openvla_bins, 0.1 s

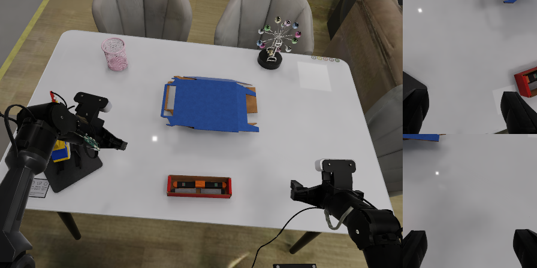R 277 129 673, -8 -14 99, 100 3 8, 74. L -237 16 685, 18 18 97, 93 29 -23, 64. Camera 814, 9 -51 -86

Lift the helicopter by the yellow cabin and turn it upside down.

128 128 128 128 128 128 212 107 132 132 134 113 110 185
